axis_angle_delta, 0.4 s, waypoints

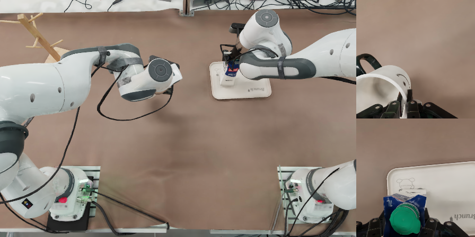R 536 -213 169, 18 8 -98, -4 -100 -8, 53. L 401 138 164, 30 15 -94, -24 -94 -22, 6. Camera -38 29 1052, 32 1 -95, 0 -100 -1

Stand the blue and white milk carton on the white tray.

right position: 0.0 0.0 0.0; gripper: 1.3
left position: -2.6 -8.3 -3.8; rotation: -0.25 0.95 -0.17 13.7; gripper: 0.0
